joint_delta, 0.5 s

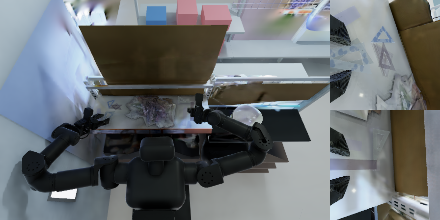R joints -121 -75 118 -132 -140 18 -64, 470 -252 72, 60 -4 -80, -8 -100 -1, 39. L joints -41 111 -61 -121 83 12 -13, 436 393 24, 66 -38 -65, -49 -87 0, 49. Camera -134 -42 1161, 48 0 -88, 0 -100 0

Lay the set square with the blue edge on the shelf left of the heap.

R500500500500500500500501 L506495489516492487489493
